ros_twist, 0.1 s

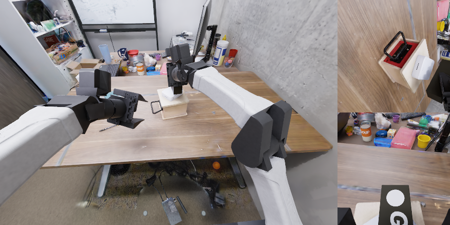R 601 -26 192, 87 9 -49, 11 -99 1, 35. L 406 115 207, 68 -30 -67, 61 -27 74, 69. Camera 71 42 542, 69 -5 -73, -8 -100 -1

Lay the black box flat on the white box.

right_twist: {linear: {x: -0.009, y: -0.009, z: -0.001}, angular: {x: 0.00, y: 0.00, z: 0.00}}
right_gripper: {position: 0.029}
left_twist: {linear: {x: 0.000, y: 0.000, z: 0.000}, angular: {x: 0.00, y: 0.00, z: 0.00}}
left_gripper: {position: 0.070}
